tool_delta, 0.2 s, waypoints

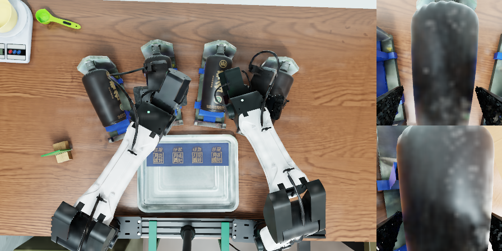R 252 754 119, 71 65 26, 70 -60 -38, 89. L -83 733 142, -15 86 49, 99 9 13, 89. Camera 851, 0 100 4, 100 0 0

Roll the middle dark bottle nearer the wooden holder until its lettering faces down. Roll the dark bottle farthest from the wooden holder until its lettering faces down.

R487512461540498508501 L512500504545509510501
